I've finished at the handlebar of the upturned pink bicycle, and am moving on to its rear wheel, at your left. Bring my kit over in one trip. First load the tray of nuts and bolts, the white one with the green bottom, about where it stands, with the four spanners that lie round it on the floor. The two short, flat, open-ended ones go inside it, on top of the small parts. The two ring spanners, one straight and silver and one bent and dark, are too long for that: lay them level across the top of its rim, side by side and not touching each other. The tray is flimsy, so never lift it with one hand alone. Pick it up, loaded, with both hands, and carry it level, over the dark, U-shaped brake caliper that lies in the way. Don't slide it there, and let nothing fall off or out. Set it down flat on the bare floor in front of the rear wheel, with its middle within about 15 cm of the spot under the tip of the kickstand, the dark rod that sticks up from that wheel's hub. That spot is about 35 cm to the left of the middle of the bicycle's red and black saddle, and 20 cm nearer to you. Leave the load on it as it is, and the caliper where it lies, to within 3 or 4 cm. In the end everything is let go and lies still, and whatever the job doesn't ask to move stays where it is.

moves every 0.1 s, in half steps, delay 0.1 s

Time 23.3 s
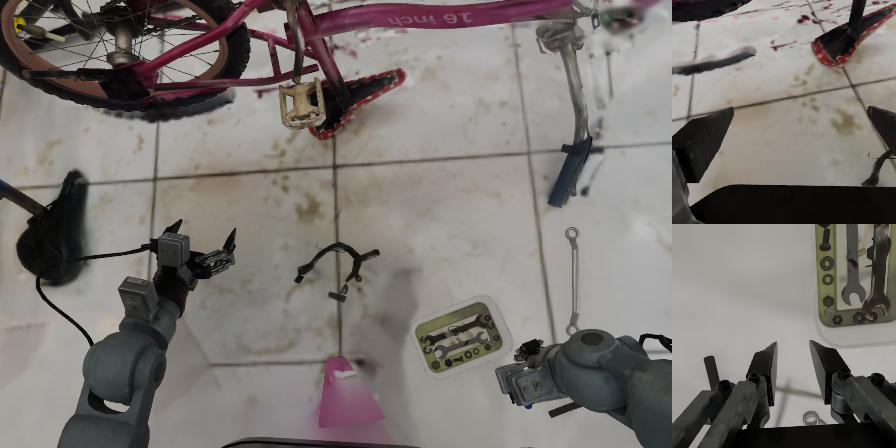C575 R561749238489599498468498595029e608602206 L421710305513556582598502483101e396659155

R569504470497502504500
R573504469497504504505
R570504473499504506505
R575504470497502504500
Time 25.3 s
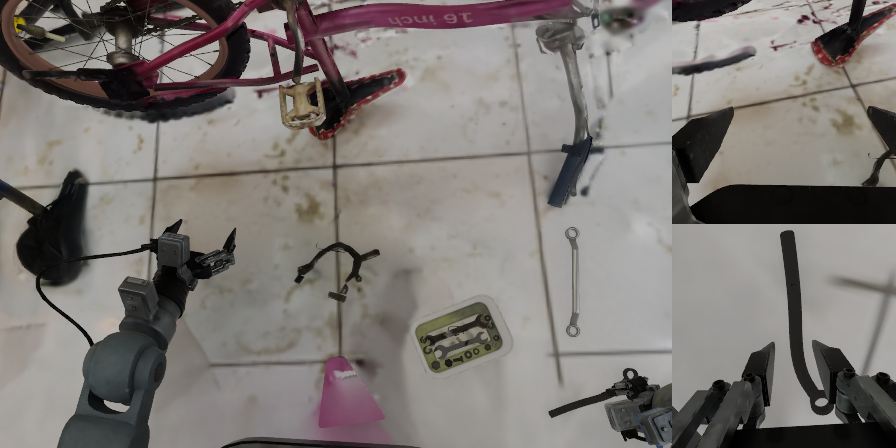C575 R600758222479598494471499596033e609599200 L421710305513556582598502483101e396659155

hold
R497498504
hold
hold
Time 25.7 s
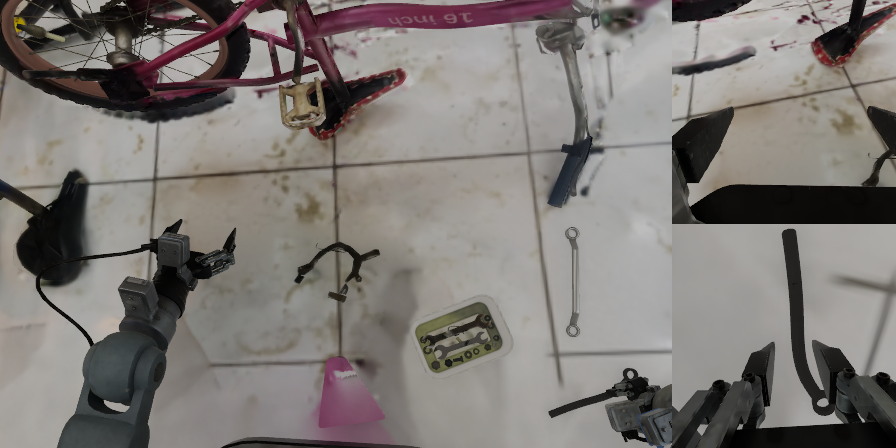C575 R600758222479598495471499596033e609601200 L421710305513556582598502483101e396659155

hold
R499522506500498502500
R498546508
R503550507
R508538500
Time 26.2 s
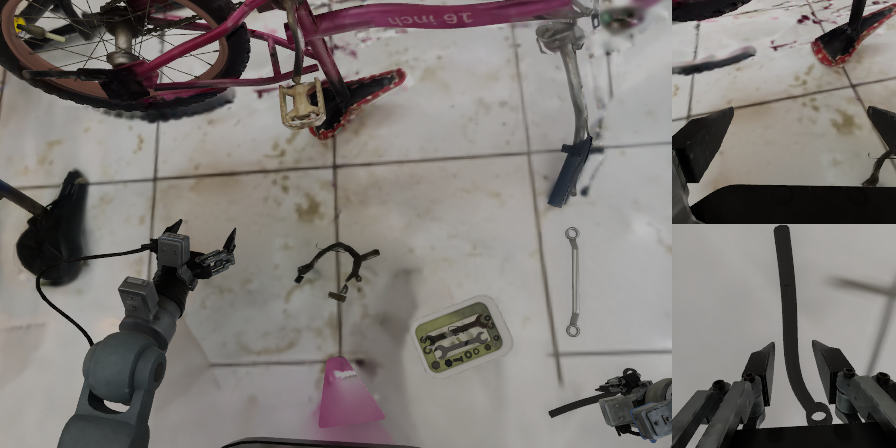C575 R599765224478597494470499595033e608605202 L421710305513556582598502483101e396659155

R511520496500500498467
R505506497500500500467
R503500496500500500478
R502500498500500500486
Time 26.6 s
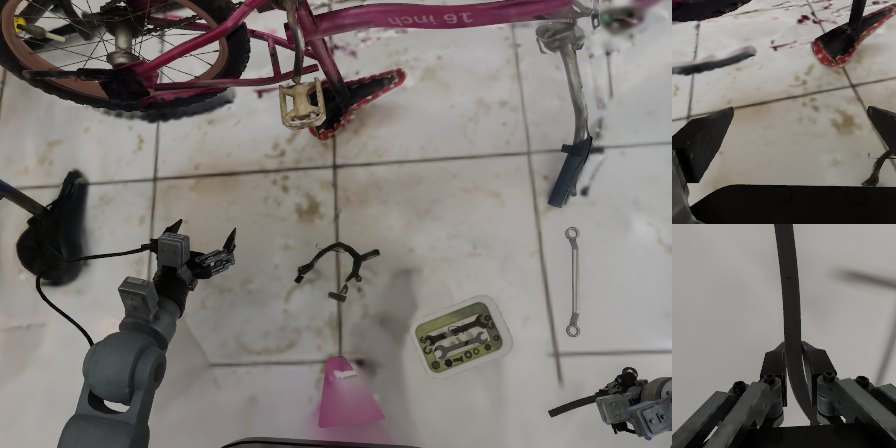C575 R600767224478597495470499595015e607608203 L421710305513556582598502483101e396659155

R502502498500500500486
R503502496500500500486
R502466498
R500432498
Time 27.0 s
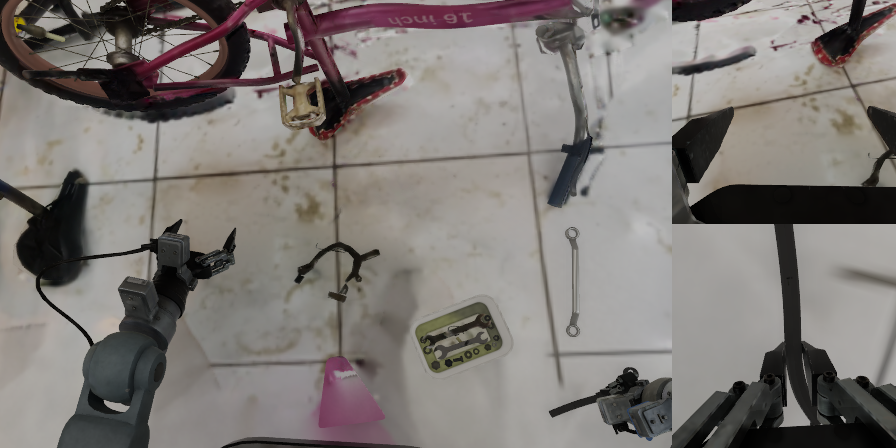C575 R600765223478597494470499595015e608604202 L421710305513556582598502483101e396659155

R501402504
R490392510
R488432512
R488478512
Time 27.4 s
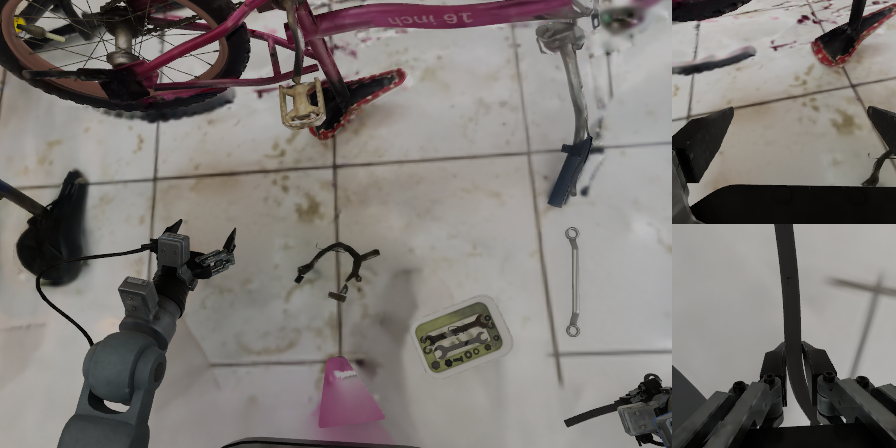C575 R602747223479598494471499596015e610593196 L421710305513556582598502483101e396659155

R488498508
R497498506
R499500504
hold
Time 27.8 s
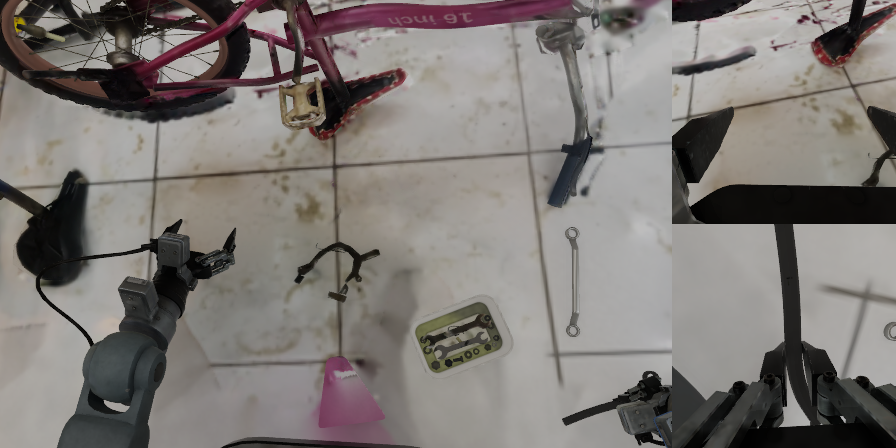C575 R600747223478597494470499595015e611591195 L421710305513556582598502483101e396659155

hold
R478500510499516496490
R454498516499532494490
R431496517498536498490
R432498515498536498490
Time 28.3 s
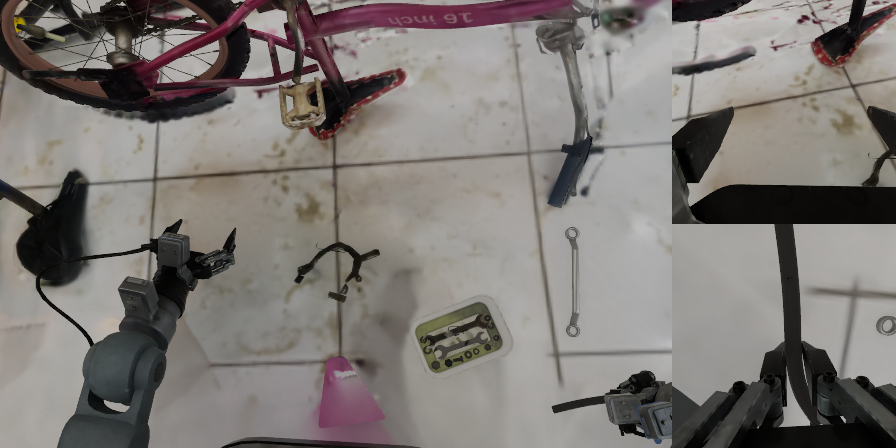C575 R593747226481598498489500599015e611591194 L421710305513556582598502483101e396659155

R434498516498536498490
R430498515500536498490
R430500515500536498490
R430500513500536500490
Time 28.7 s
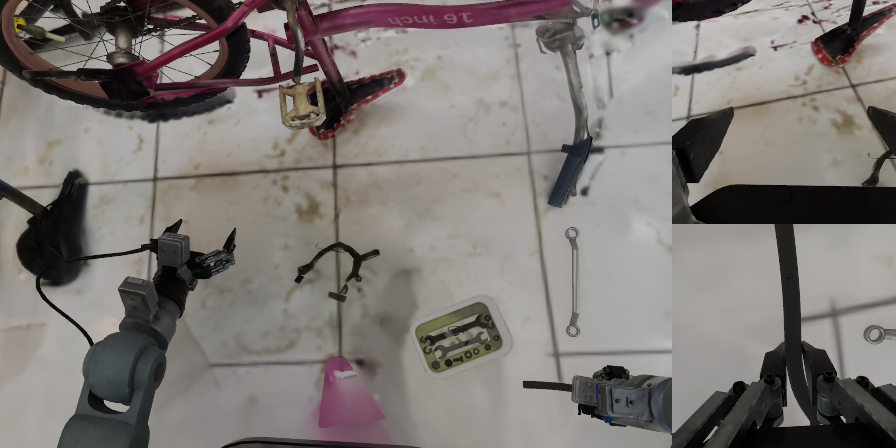C575 R582747230484599503517500599015e610592195 L421710305513556582598502483101e396659155

R432498515500536500490
R434498514500536500490
R432498515502536500490
R432498513502536500490
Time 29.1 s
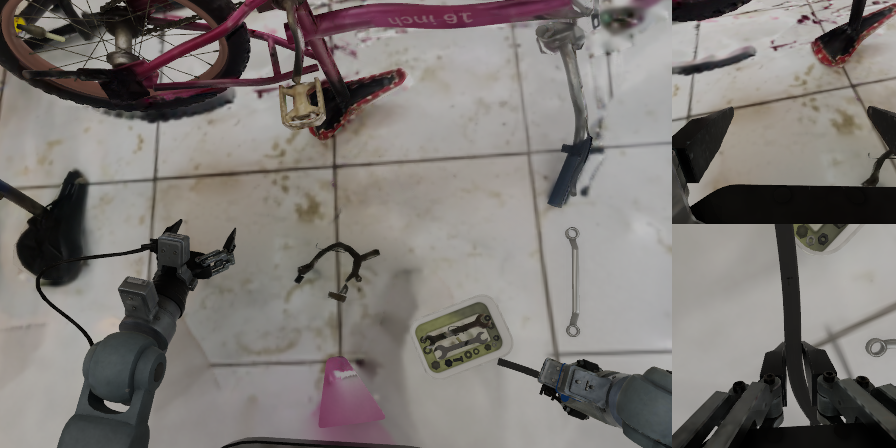C575 R570747234487599508543499590015e610595197 L421710305513556582598502483101e396659155

R432498513500536500490
R432498515500536502490
R431498517502536502490
R436500514504536501490
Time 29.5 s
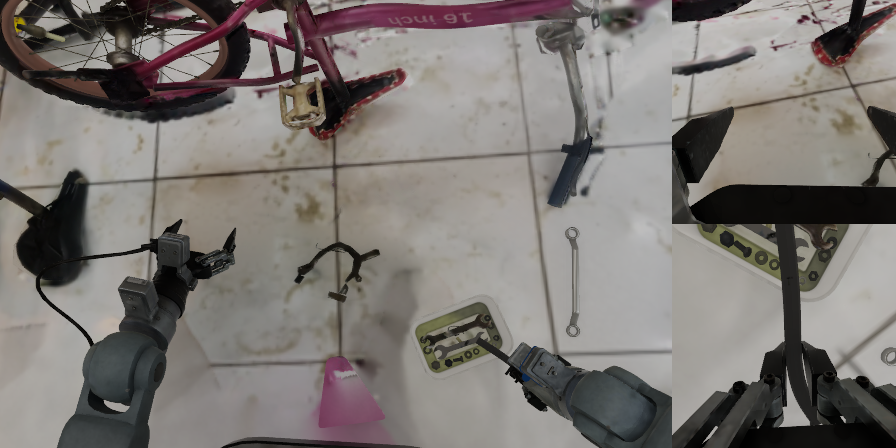C575 R558746238490599512567498574015e609600199 L421710305513556582598502483101e396659155

R434500514504536503490
R435498512502536502490
R436498516504536503490e487546502
R432498515503536505490e485548501
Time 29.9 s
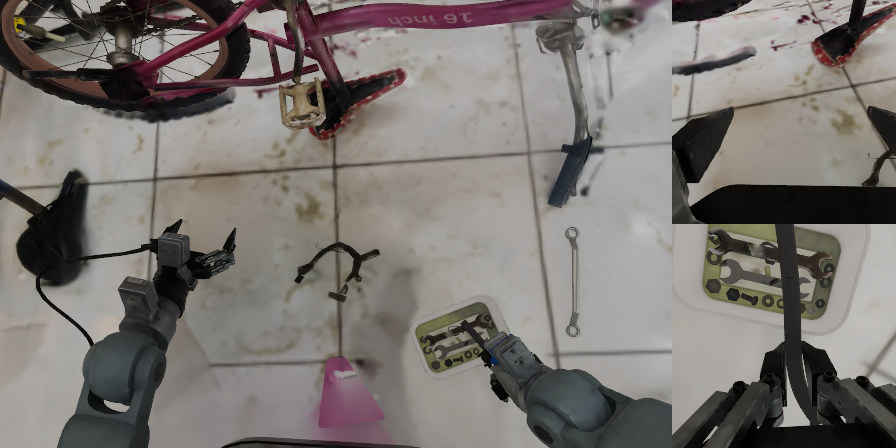C575 R546746242494598517584496554015e607608201 L421710305513556582598502483101e396659155

R432498513503538505490
R433498518505538505490
R438504515505534505490
R451510513503530505490
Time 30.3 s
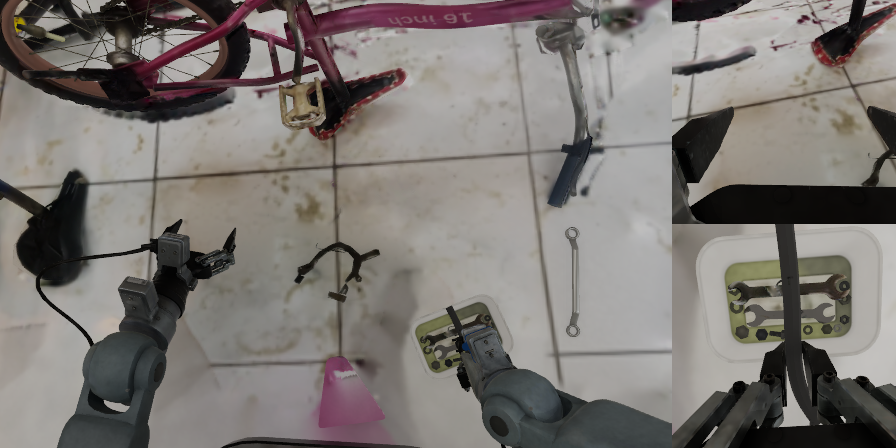C575 R534747245496598521596497529015e604617202 L421710305513556582598502483101e396659155

R464510509501524504490
R482518507502512500490
R494522501
R496522497
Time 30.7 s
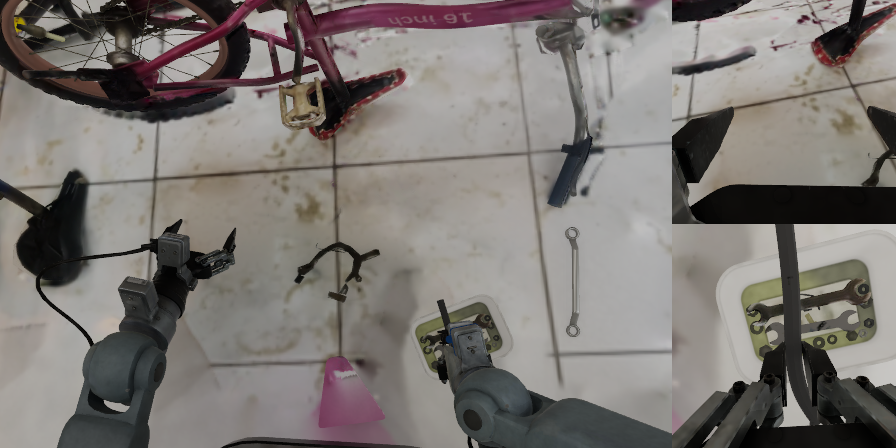C575 R529749247497597523598499519015e601624203 L421710305513556582598502483101e396659155

R498520498
R496518497
R498518498
R497518495
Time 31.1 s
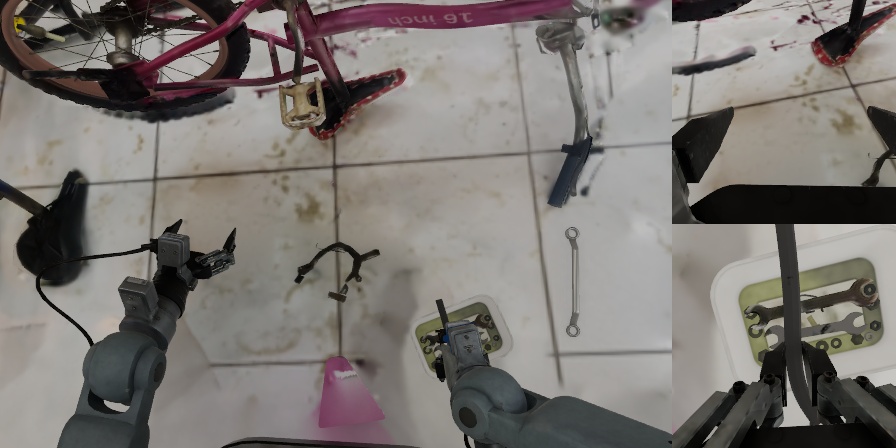C575 R529753247497597523598498519015e600626203 L421710305513556582598502483101e396659155

R497516495500502502490
R499510496500502502514
R501504496500500500514
R498502498500500500512
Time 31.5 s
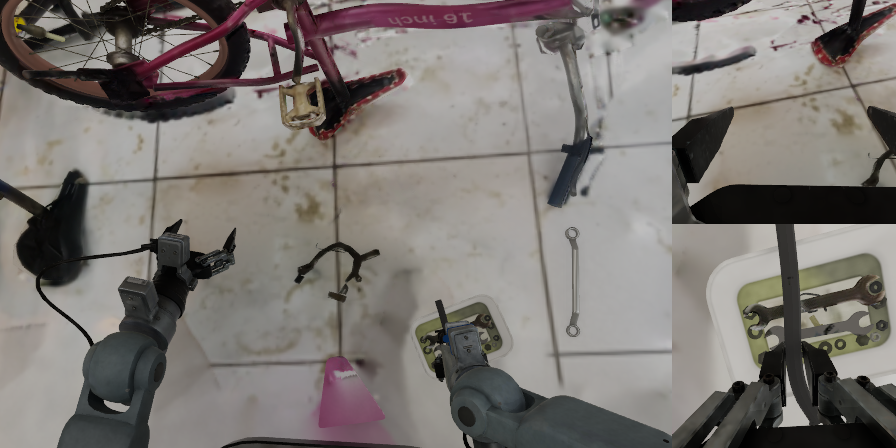C575 R529754247497597523598499518024e599627203 L421710305513556582598502483101e396659155

R499502496
R499502496
R499502496
R499502496
hold
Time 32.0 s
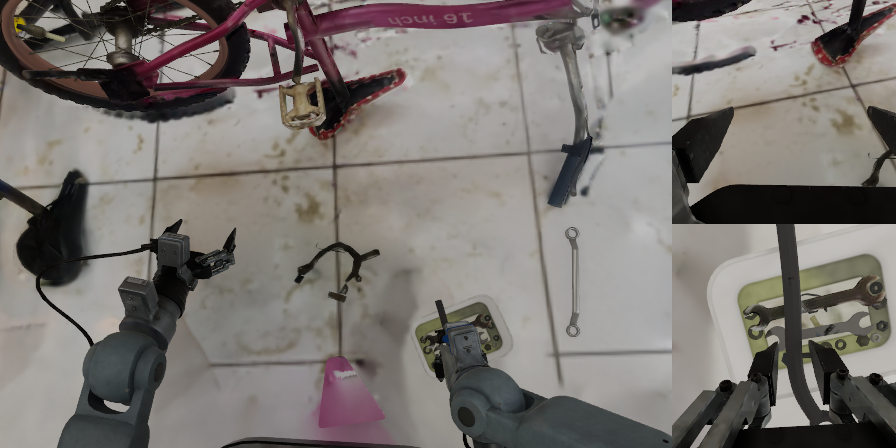C575 R528754247497597523598499518027e599627203 L421710305513556582598502483101e396659155

hold
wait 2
R504468501
R509436504500504500500
R528440524504506501500
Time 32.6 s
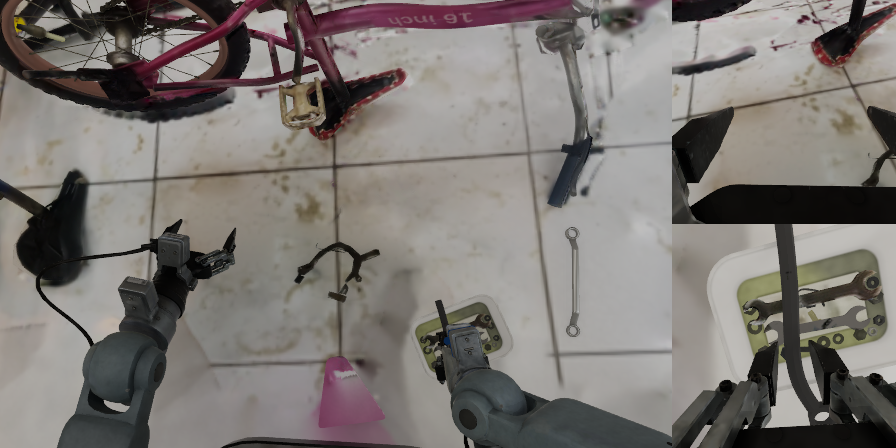C575 R530749246498598522599498516027e601624203 L421710305513556582598502483101e396659155

R545464539506506501500
R558480538504506499500
R562490540504506499500
R563498541504506499500
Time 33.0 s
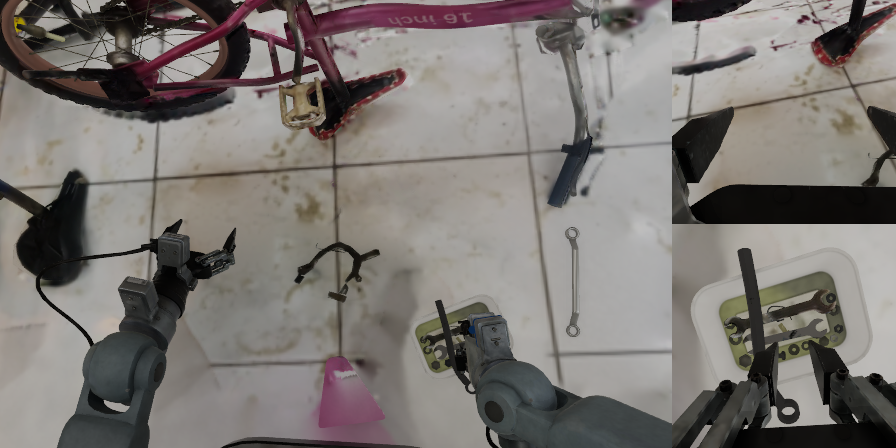C575 R539745252498597525599499513027e605616201 L421710305513556582598502483101e396659155

R570502540504508499500
R567502541504508499500
R569502542506508499500e507484485
R569500542506508499500e505486485
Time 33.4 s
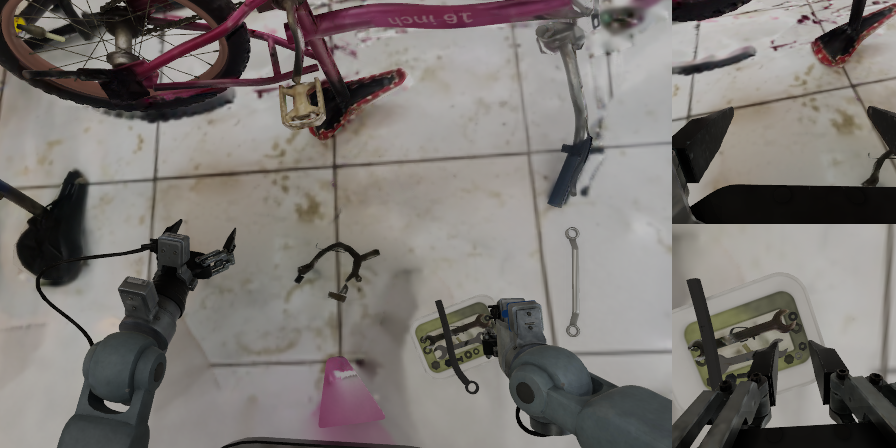C575 R552745260499596528600499507027e606612200 L421710305513556582598502483101e396659155

R572502536504508499506
R570502538502508498506
R570502538502508498500
R569500542504506499500
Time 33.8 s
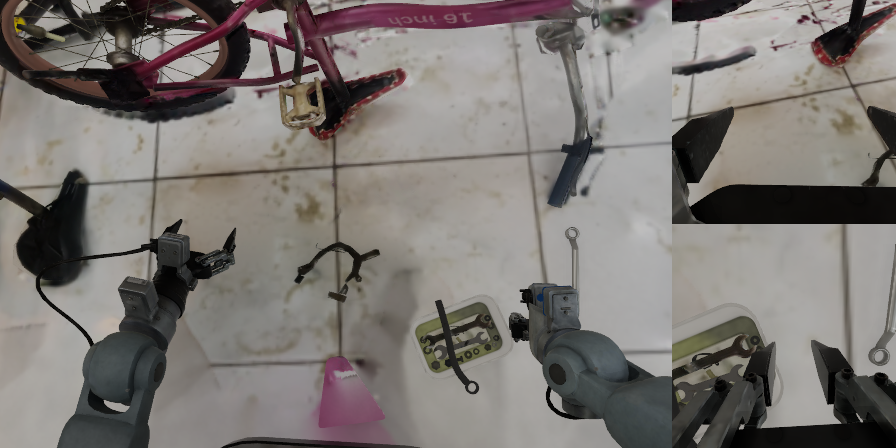C575 R565746266501596529600499502032e607609198 L421710305513556582598502483101e396659155

R572500540504506499500
R572500540504508499500
R572506540504508499500
R570512540504508499500
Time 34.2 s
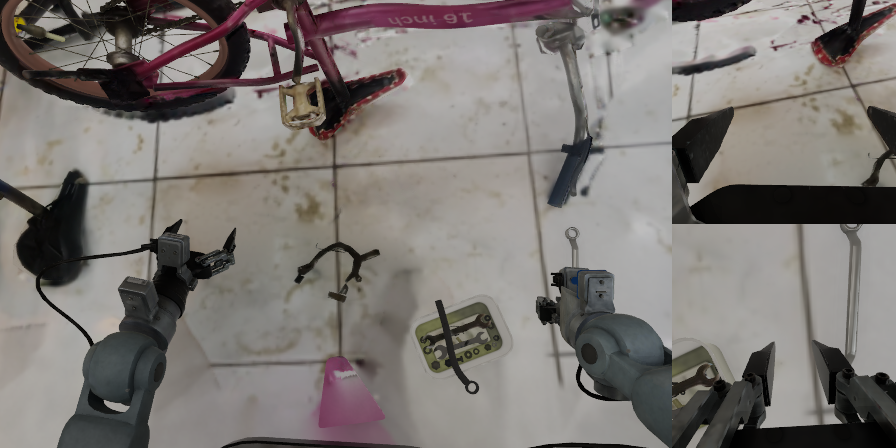C575 R578747273502595532600499497032e607608198 L421710305513556582598502483101e396659155

R564512537504506499500
R542506524
R533510519502504498500
R525516519504504501500
